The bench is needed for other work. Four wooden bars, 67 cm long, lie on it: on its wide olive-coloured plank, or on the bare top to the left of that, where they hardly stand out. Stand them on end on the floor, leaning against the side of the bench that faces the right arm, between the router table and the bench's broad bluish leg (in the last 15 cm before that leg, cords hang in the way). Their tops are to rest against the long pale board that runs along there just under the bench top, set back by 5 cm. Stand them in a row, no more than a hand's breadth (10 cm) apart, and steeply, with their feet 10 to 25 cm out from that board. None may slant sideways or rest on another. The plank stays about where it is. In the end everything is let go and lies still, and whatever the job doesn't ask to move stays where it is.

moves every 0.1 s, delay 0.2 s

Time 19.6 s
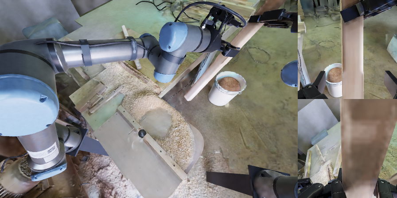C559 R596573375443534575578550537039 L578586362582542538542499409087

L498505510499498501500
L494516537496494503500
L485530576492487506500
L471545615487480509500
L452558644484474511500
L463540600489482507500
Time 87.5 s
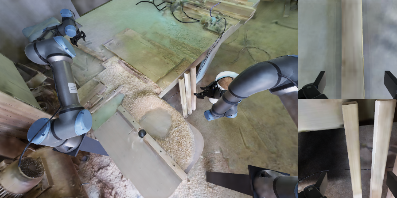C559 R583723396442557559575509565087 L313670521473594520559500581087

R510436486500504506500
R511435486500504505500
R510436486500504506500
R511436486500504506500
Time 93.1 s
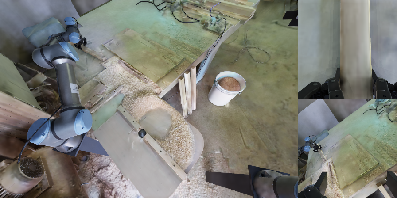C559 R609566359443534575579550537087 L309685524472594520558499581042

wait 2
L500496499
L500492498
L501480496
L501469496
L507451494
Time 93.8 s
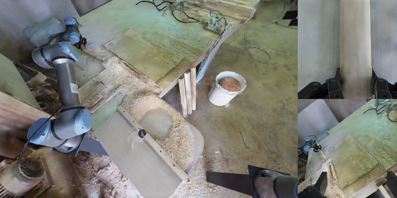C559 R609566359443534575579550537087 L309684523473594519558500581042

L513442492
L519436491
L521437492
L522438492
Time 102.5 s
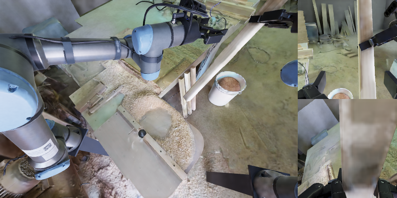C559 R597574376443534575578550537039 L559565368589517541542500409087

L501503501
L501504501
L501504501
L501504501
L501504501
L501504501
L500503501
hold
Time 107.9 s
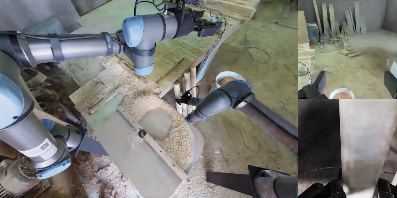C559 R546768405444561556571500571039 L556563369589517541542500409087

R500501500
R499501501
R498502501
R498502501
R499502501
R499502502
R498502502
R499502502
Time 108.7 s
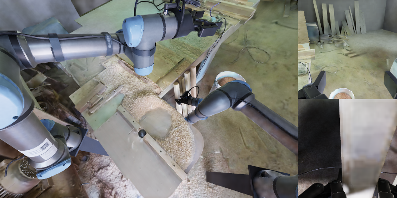C559 R545769406444561556571500571039 L556563369589517541542500409087

hold
R500502500
R500503500
R500503500
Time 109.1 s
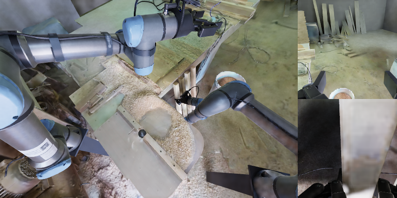C559 R545769406444561556571500571039 L556563369589517541542500409087

R500500500
R500500500
hold
hold
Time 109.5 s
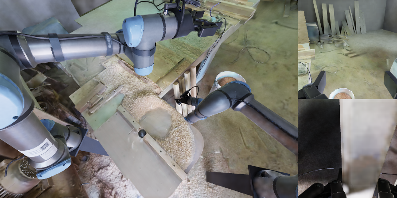C559 R545769406444561556571500571039 L556563369589517541542500409087

hold
R500500500500500500516
R500500500500500500516
R500500500500500500516
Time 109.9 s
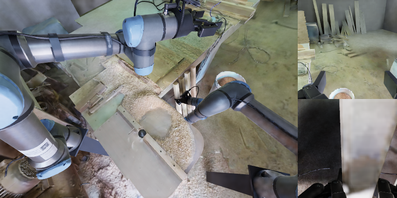C559 R545769406444561556571500571039 L556563369589517541542500409087

R500500500500500500510
R503497498
R505495495
R511487489
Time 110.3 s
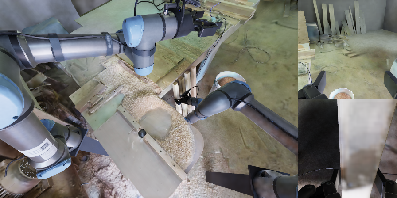C559 R545769406444561556571500571055 L556563369589517541542500409087

R515480486
R524469478
R529462473
R533457469
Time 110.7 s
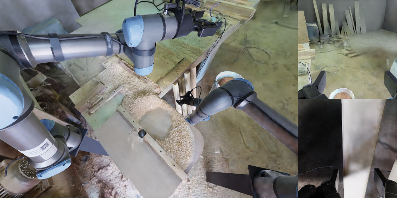C559 R550763401444561556571500571055 L556563369589517541542500409087

R533458468
R533458468500500500532
R533458468500500500532
R521473480500500500532
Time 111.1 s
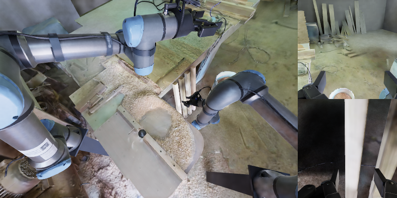C559 R561750390444561556571500571055 L556563369589517541542500409087

R509488492501500500519
R500498502501500500507
hold
hold
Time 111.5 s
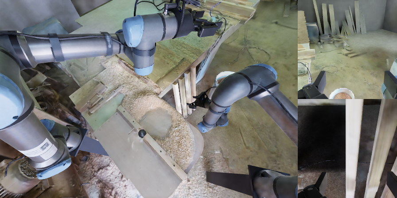C559 R568741383444561556571500571087 L556563369589517541542500409087

hold
hold
hold
hold
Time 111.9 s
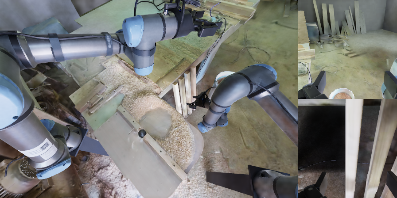C559 R568742383444561556571500571087 L556563369589517541542500409087

hold
hold
hold
hold
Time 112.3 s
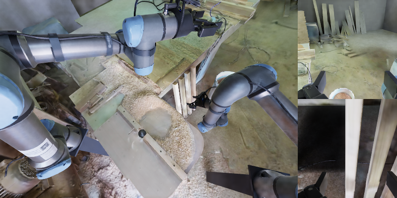C559 R568742384444561556571500571087 L556563369589517541542500409087

hold
hold
hold
hold
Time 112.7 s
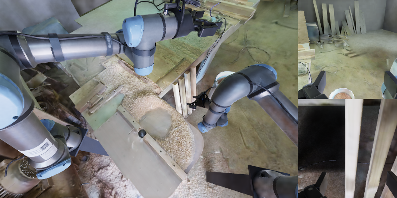C559 R568742384444561556571500571087 L556563369589517541542500409087

done
